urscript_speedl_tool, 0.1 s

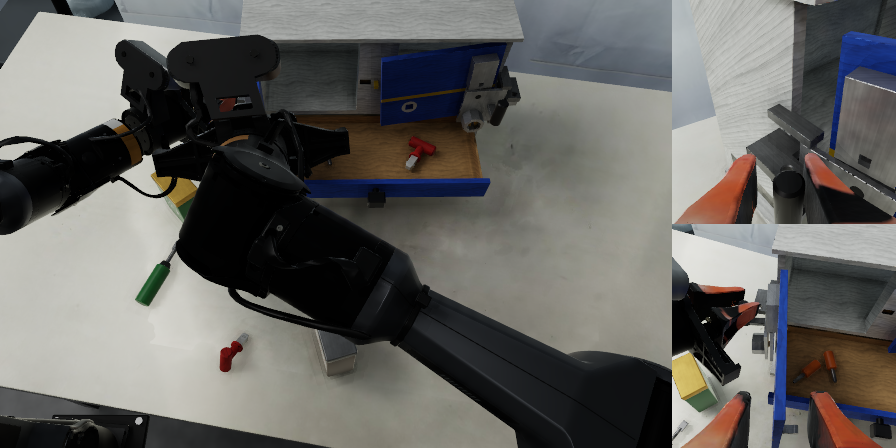R -76 392 311, -11 63 77, 99 0 15, 33. L -149 503 464, 60 30 74, 77 2 -64, 24. Camera 704, 1 88 47, 100 -1 0

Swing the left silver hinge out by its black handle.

speedl(in_tool([0.000, 0.000, 0.000, 0.00, 0.00, 0.00]), a=5) # right
rq_move(168) # right
speedl(in_tool([-0.008, 0.035, -0.019, 0.29, -0.02, -0.09]), a=5) # left
rq_move(196) # left
